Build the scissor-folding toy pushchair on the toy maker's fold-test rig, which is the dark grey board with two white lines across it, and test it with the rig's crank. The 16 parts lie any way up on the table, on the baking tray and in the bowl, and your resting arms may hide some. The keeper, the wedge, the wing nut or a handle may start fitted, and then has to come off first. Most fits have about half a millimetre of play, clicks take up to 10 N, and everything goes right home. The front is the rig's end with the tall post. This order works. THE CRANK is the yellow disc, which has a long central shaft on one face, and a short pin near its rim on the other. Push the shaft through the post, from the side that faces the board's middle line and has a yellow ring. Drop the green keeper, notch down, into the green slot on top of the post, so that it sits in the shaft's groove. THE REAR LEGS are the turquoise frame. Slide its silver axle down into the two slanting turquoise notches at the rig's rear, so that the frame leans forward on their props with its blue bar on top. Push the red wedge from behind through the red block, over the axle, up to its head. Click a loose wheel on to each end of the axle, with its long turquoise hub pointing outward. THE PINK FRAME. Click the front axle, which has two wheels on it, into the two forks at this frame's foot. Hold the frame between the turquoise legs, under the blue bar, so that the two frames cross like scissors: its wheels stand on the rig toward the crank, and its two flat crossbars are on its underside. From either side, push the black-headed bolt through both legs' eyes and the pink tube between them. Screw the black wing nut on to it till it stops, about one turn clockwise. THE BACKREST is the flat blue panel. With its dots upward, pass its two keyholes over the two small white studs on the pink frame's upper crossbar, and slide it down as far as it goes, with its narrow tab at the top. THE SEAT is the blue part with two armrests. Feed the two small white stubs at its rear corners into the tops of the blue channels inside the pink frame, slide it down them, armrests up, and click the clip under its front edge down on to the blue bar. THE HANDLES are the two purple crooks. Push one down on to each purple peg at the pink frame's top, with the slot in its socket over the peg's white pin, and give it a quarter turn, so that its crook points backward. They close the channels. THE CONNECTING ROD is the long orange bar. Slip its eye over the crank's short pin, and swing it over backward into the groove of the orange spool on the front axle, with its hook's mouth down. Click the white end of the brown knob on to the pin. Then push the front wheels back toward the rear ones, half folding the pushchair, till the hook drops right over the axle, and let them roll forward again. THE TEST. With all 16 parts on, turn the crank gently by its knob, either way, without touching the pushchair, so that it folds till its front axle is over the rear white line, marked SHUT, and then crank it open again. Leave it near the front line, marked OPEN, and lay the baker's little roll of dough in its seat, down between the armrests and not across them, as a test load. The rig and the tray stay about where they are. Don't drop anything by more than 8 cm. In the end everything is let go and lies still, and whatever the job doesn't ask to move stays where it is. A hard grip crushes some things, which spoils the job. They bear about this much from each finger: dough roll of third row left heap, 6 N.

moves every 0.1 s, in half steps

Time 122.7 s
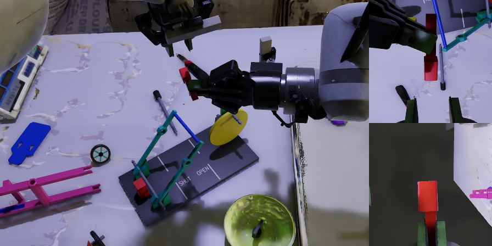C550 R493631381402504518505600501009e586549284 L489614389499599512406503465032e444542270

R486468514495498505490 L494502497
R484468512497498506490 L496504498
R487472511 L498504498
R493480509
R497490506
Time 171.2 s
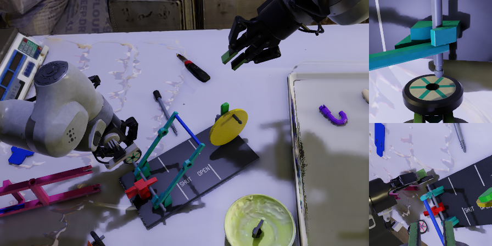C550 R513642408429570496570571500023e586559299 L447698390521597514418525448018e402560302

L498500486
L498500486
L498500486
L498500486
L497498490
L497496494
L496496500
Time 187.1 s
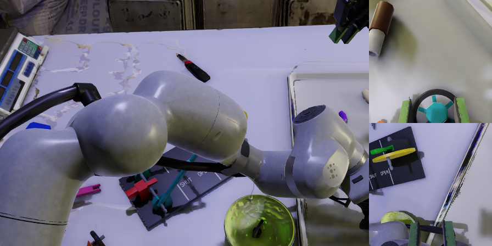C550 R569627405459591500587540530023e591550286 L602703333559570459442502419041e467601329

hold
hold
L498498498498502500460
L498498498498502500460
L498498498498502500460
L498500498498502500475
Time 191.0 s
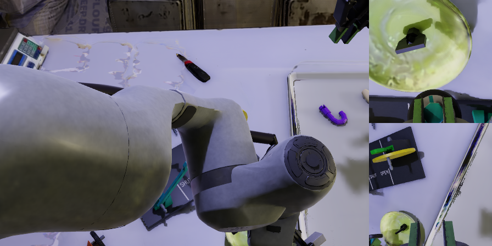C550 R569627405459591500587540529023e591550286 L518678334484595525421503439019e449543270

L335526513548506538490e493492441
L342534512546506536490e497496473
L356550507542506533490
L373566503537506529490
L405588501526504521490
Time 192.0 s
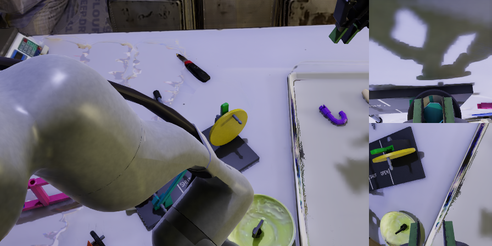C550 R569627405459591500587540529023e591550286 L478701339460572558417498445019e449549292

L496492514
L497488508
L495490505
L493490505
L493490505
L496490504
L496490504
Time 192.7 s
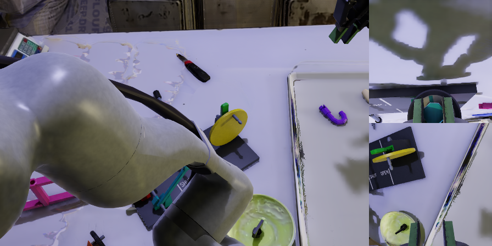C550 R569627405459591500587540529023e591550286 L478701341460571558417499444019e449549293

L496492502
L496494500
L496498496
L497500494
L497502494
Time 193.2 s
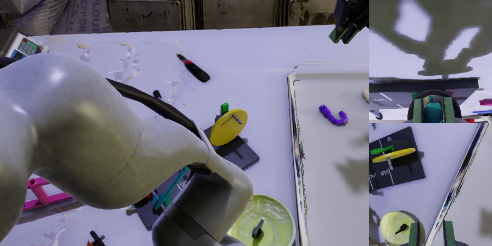C550 R569627405459591500587540529023e591550286 L478700341460570559417499445019e449549291

L497502494
L498502496
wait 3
L500502504
L499502508
L499502512
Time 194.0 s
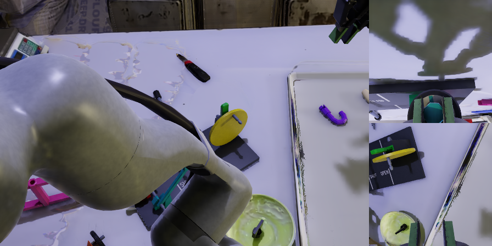C550 R569627405459591500587540529023e591550286 L477700341460570559417499444019e449549291

L498502516
L502502514
L505502513
L509502511
L509502509
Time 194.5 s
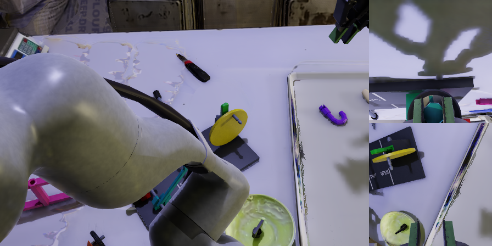C550 R569627405459591500587540529023e591550286 L476700342459570558417499444019e449549291

L509502509
L507502509
L505502507
L504504504
L502504502
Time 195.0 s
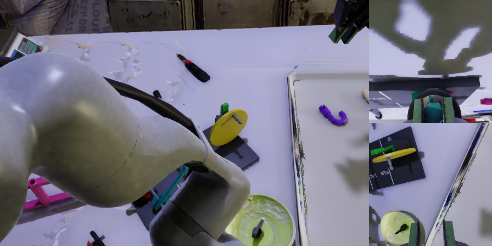C550 R568627405459591500587540529023e591550286 L477700343460570559417500445019e449549291

L500504502
L498504500
L500504500
L500504500
L500506498
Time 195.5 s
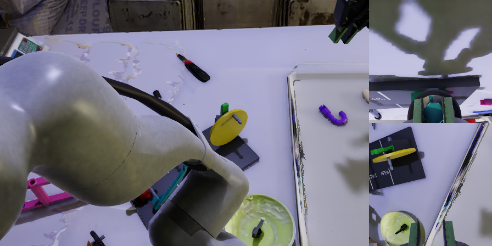C550 R568627405459591500587540529023e591550286 L477700343460571559417499444019e449549292

L500508498
L500508498
L500508498
L500508496
L500508496
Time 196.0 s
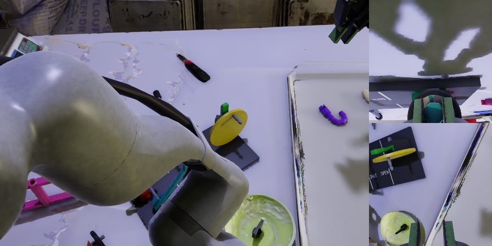C550 R568627405459591500587540529023e591550286 L477700343461571559416499445019e449549292

L500508498
L500506498
hold
hold
hold
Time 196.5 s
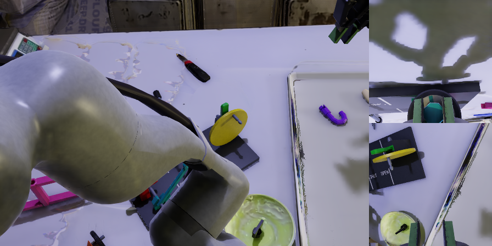C550 R568627405459591500587540529023e591550286 L477701343461571558417499445019e449550293

L498498502
L498498502
hold
hold
hold
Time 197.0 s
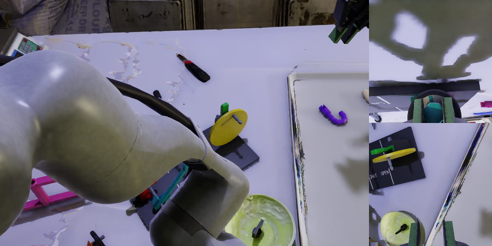C550 R568627405458591500587540529023e591550286 L477701343460571558417498445019e449550293

L500496500
L500494500
L500494500
L500494500
L500494500
L500494500
L500494500
L500494500
L500494500
L500494500
L500494500
L493494509
L486494518
L479496526
L476500533
L476498533500500500490
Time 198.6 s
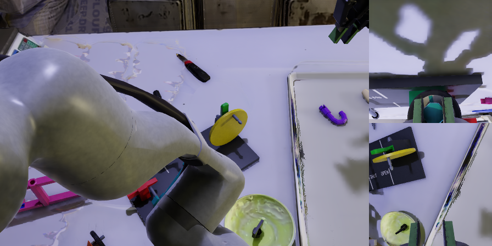C550 R568627405458591500587540529023e591550286 L475700346460570559417500444019e448549293

L476496531500500502490
L476492529502500504490
L474488531503502506490
L472486531503502506490
L470484535505502509490
L470484535505502509490
L470484535505502509490
L470484535505502509490
L470484535505502509490
L474488529503502506490
L479490524503502506490
L484492518502502504490
L486494514
L491498511500504504490
L495500505
L498502502498504502490
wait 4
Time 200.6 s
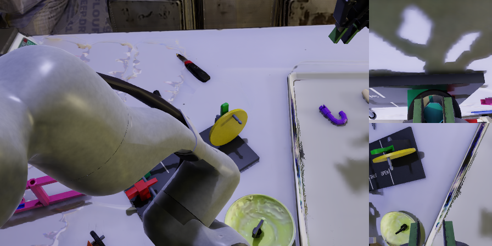C550 R568627405458591500587540529023e591550286 L474700347459570558418500443019e447549293

hold
hold
hold
hold
hold
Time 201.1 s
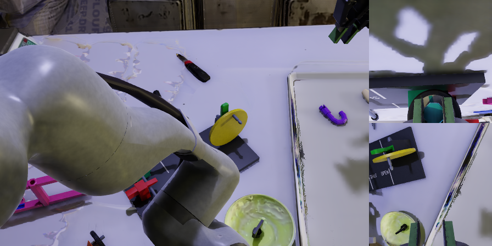C550 R568627405458591500587540529023e591550286 L474700348460571558417499444019e447549293

hold
hold
L498500502500500500515
L498500502500500500515
L498500502500500500515
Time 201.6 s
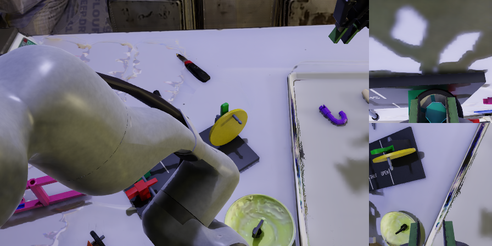C550 R568627405458591500587540529023e591550286 L474700348460571558417499444025e447549293

L498500500500500500508
hold
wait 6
L510484485
L519468472
L527452461
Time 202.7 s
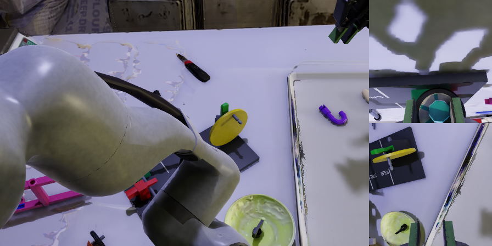C550 R568627405458591500587540529023e591550286 L475700348461571558416499445034e447549293

L528440451
L517450462
L503464474
L494480483
L490494485498494502500
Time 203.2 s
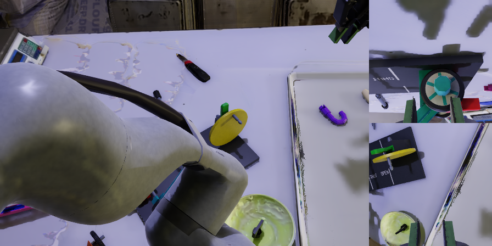C550 R568627405458591500587540529023e591550286 L479692343462570560416500446034e448545281

L494500485496494502500
L496502485496494502500
L497500490
L501500494
L502498496
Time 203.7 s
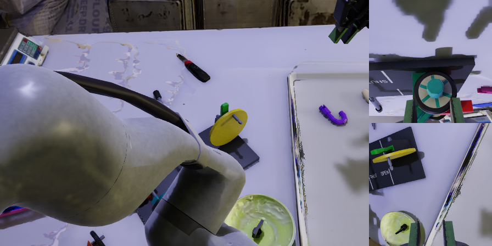C550 R568627405458591500587540529023e591550286 L478693342460571558417499444034e448545280

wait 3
L498498502
hold
hold
L481480504498490504506
L465462504493482505506
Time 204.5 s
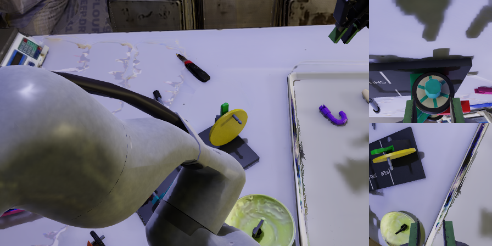C550 R568627405458591500587540529023e591550286 L478693341459571557418498443034e448545280

L432438510485466508506
L405420519477454509500
L382418526469446506500
L369422531465440504500
L364434528462438498500
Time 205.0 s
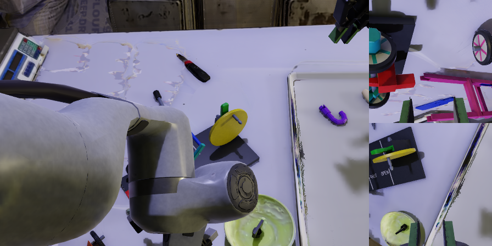C550 R568627405458591500587540529023e591550286 L462680341442576530438482424040e446541264

L364446524459436491500
L364460522456436481500
L362466522455434475500
L360472522458436467500
L358474522462436461500
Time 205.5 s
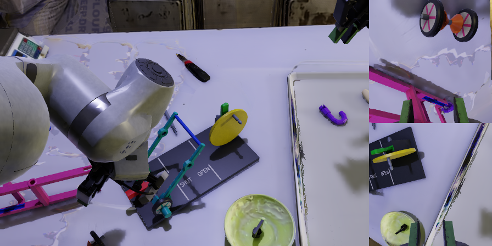C550 R568627405458591500587540529023e591550286 L437670343449585486469466411040e441541262

L358482522469438452500
L358488524474440449500
L356496523482442444500
L354504525489442442500
L352512525499444441500
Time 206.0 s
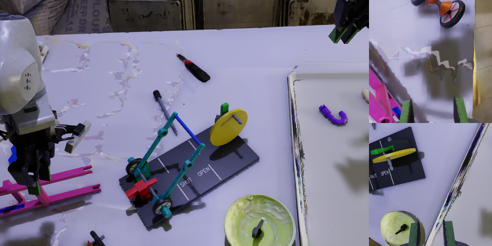C550 R568627405458591500587540529023e591550286 L412664346490593465489464407040e434540267

L348518524507446440500
L346524524517448444500
L344530522524450446500
L344544522533452456500
L342556522541452463500
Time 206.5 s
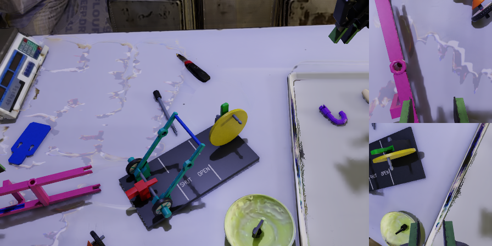C550 R568627405458591500587540529023e591550286 L385663352536593491511486402040e422542273

L363572516535460474500
L384580508528466481500
L421570503513478489500
L450556500503488494500
L466542496496494498500
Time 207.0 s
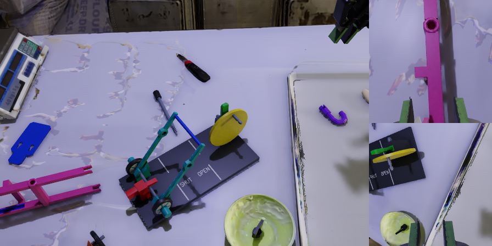C550 R568627405458591500587540529023e591550286 L372669354545588514525503403040e415544276

L472532495494494497500
L473532493492496497500
L475532491492496497500
L475532489492496497500
L481528490492496497500
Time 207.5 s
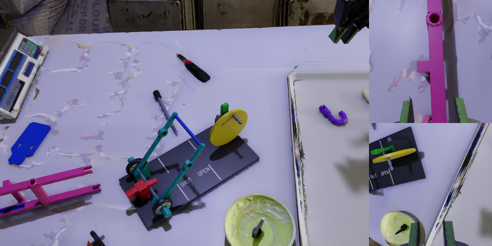C550 R568627405458591500587540529023e591550286 L369672354546588514527502404040e413545278

L487520492
L495508495
hold
L502492496
L505492495
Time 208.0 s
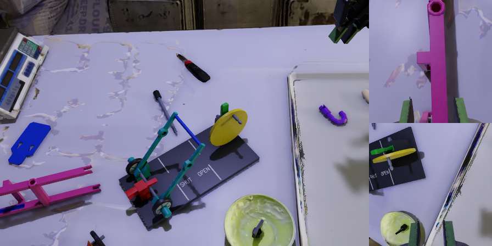C550 R568627405458591500587540529023e591550286 L368675354546588513528500404040e410546281

L507492493
L507492493
L507492493
L507492493
L507494493
L505496495
L505500495
L504504496
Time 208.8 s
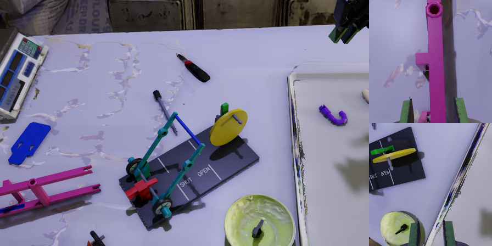C550 R568627405458591500587540529023e591550286 L368673354546588512528499404040e411546280

L504504496
L502504498
hold
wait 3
L510520503502502502500
L522538505
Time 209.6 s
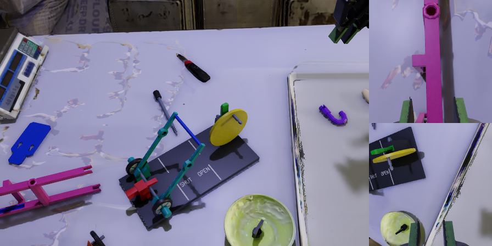C550 R568627405458591500587540529023e591550286 L369674353546588512528499404040e411546280

L529554507
L533564512
L528564515
L524562521
L514548522506498497500
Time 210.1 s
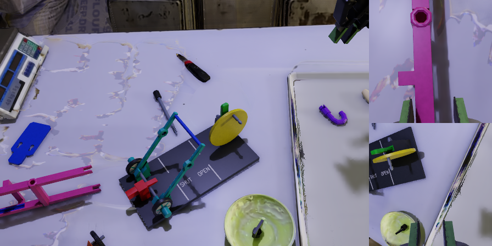C550 R568627405458591500587540529023e591550286 L374682352544589510526497404040e411546282

L506534521506500497500
L500522520506500497500
L498516520508500497500
L497514522508498497500
L497514522508498497500
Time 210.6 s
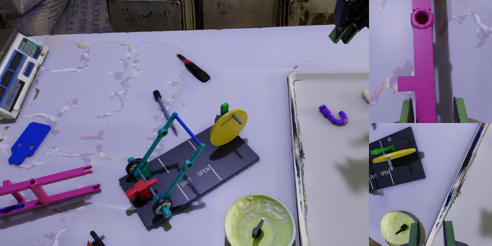C550 R568627405458591500587540529023e591550286 L375684353545589510526498404040e411547283

L498514516506500499500
L497510512
L497506510
L497500508
L497496508
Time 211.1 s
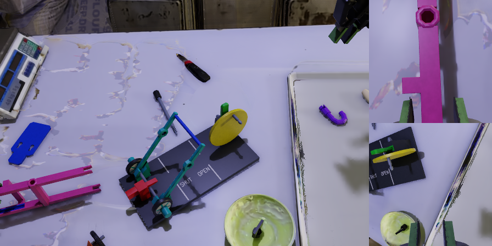C550 R568627405458591500587540529023e591550286 L375686354545588512526500403040e410548285

L498496504
hold
hold
hold
hold
L502500498498500498461
